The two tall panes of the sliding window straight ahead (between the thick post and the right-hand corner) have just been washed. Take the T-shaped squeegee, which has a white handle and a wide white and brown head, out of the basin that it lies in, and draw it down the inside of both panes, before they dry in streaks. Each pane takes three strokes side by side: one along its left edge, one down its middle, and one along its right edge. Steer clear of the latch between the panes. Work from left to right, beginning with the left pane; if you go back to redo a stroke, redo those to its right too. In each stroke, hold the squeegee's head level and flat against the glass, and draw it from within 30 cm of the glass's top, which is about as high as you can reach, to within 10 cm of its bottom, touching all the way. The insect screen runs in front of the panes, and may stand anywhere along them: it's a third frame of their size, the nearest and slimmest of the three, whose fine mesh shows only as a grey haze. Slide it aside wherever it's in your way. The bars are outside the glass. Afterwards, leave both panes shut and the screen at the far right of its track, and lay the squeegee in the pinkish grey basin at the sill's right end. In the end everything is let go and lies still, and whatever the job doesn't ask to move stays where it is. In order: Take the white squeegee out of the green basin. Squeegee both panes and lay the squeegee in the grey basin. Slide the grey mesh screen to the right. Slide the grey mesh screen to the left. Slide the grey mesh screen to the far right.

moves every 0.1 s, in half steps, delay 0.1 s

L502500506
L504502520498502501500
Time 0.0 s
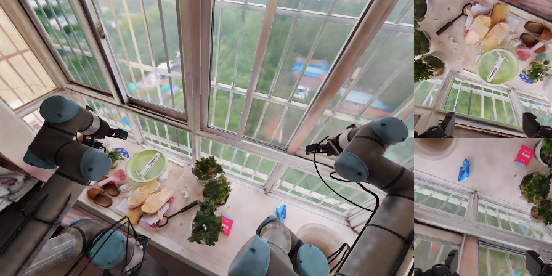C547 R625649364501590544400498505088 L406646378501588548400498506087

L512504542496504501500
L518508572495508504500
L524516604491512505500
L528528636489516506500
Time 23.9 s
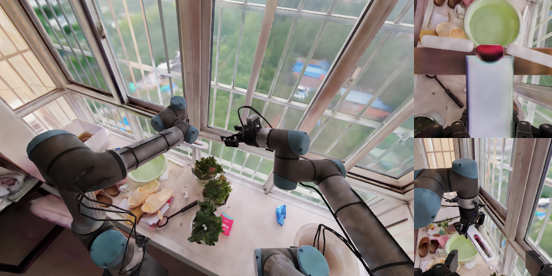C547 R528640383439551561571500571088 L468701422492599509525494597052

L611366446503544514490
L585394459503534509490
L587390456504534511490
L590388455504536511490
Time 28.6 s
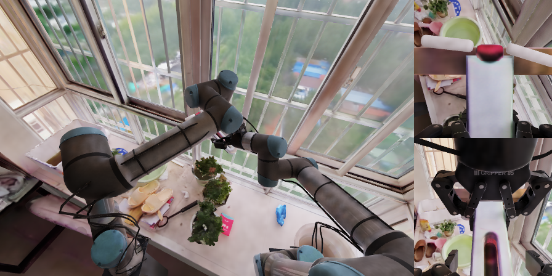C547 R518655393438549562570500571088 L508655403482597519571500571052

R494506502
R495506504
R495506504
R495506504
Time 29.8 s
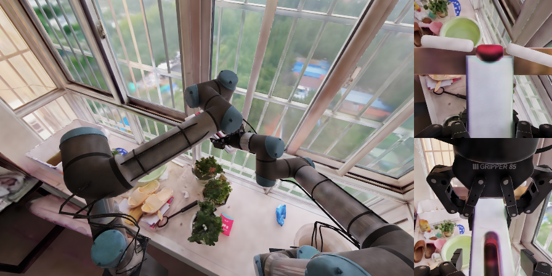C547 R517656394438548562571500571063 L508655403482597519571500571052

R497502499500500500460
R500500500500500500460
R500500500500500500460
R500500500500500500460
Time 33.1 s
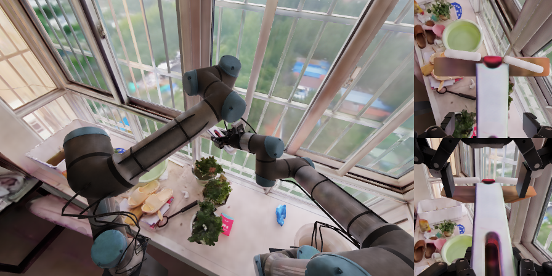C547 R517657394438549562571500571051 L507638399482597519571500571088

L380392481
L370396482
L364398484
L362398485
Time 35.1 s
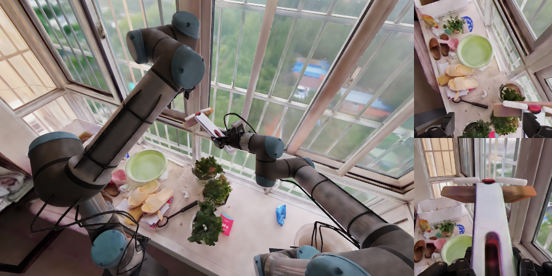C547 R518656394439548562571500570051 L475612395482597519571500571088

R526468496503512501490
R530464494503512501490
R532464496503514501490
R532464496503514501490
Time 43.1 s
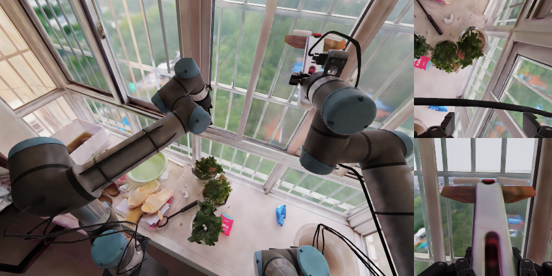C547 R589568382528526592596499471051 L513640408532590530497469595088

R530464496502514499490 L522514508502488487500
R533464497502514499490 L522514508502488487500
R530462496503514501490 L522514508502488487500
R530462496504514501490 L523514507500488487500
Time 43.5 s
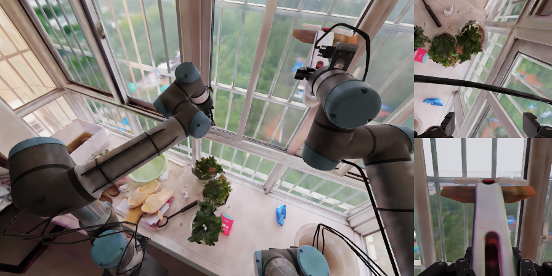C547 R592564381533525591594499466051 L515642409535588532492469595088

R528466497503512501490 L521512506501490489500
R521476499503508501490 L524514509500486487500
R515486499 L529518511501484485500
R509494501 L534524512503482482500
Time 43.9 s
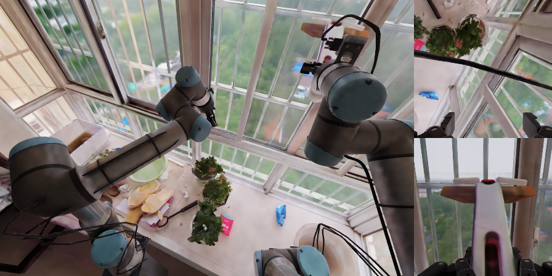C547 R595560381537524590592500462051 L518643410538586534485469594088

R504498501 L537526515502480480500
L534524512503482482500
L534524512503482482500
L534526514503482482500
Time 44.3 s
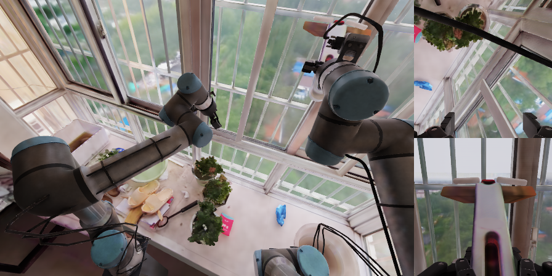C547 R596560381537524590592500461051 L522646411542583538475470592088

L536526513502482480500
L537528515502480480500
L534524512501482483500
L534526514501482483500
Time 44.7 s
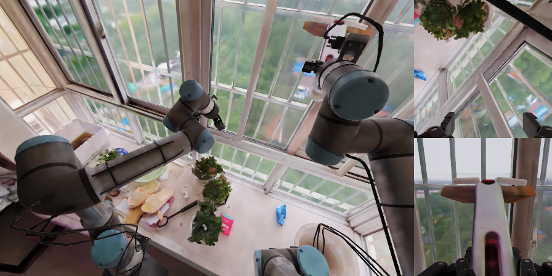C547 R596560381537524590592500461051 L526649413545579542466471590088

L534526514503482482500
L536526513502480480500
L537528515502480480500
L534524512503482482500
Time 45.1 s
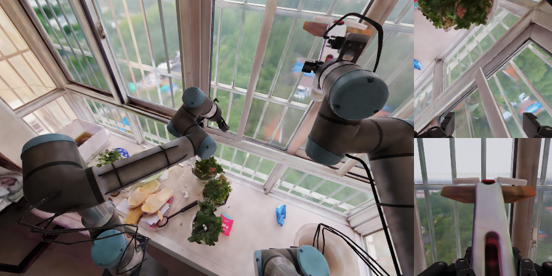C547 R596560381537524590592500461051 L530652415547575546457474586088

L534524512503482482500
L534526512503482482500
L536526513502482480500
L537528515502480480500
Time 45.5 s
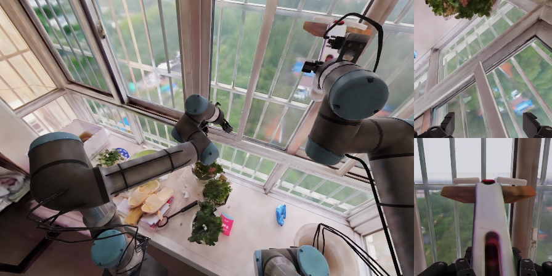C547 R596560381537524590592500461051 L534655416549571551449477583088

L534524512501482483500
L534524514501482483500
L534526514503482482500
L536526513502480480500
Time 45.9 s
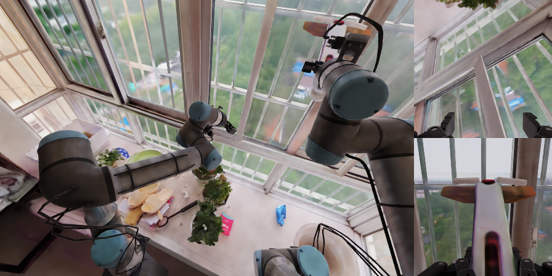C547 R596560381537524590592500461051 L539658418550566555440481578088

L537528515502480480500
L532524513503482482500
L532524513503482482500
L531524511501484483500
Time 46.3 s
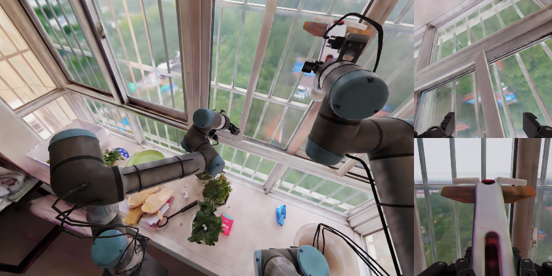C547 R596560381537524590592500461051 L543661419551562559434485573088

L529522511501484483500
L529522511501484485500
L527520510501486485500
L524518509502486487500
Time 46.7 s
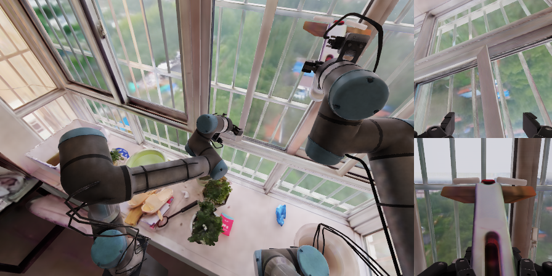C547 R596560381537524590592500461051 L546664421551559563428489569088

L520516508501488489500
L519514506501490489500
L517514507501490491500
L517512507501492491500
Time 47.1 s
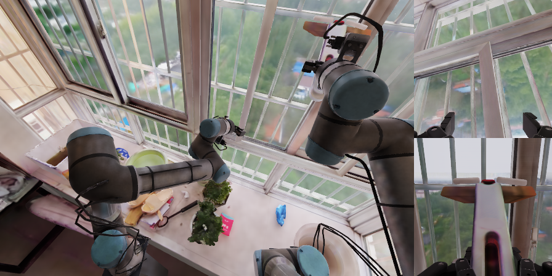C547 R596560381537524590592500461051 L549666421551556566424493565088

L515512506502492493500
L513510506502492493500
L512510504500492494500
L510510505500494494500
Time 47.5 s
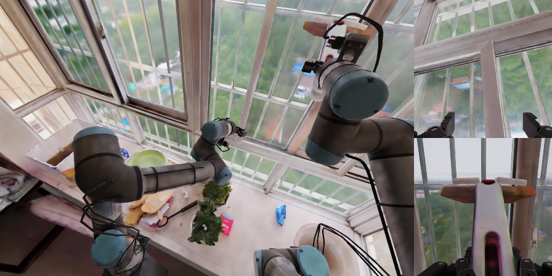C547 R596560381537524590592500461051 L550667422550554568422494562088

L510508505500494494500
L509508503501496496500
L509506503501496496500
L508504504501496496500
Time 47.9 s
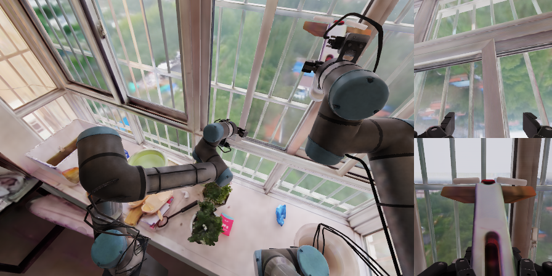C547 R596560381537524590592500461051 L552668422550553569421496561088

L508504504501496496500
L508504504501496496500
L508504504
L508504504501496496500
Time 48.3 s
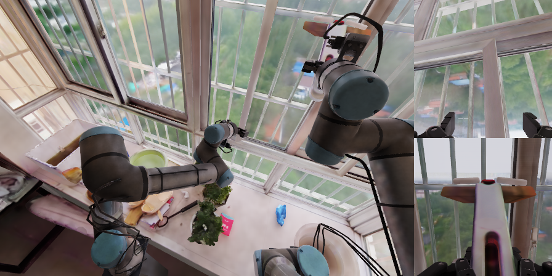C547 R596560381537524590592500461051 L552669423550552569420497560088

L508502504
L508502504501496496500
L508502504
L508502504501496496500
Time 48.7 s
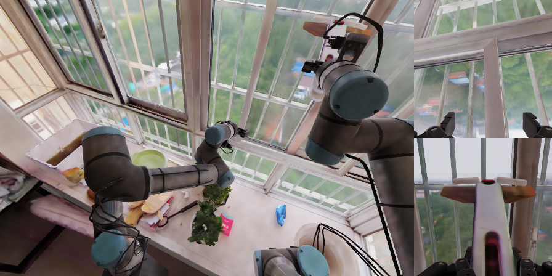C547 R596560381537524590592500461051 L553669423549551570419499558088

L507502502
L505500503
hold
hold
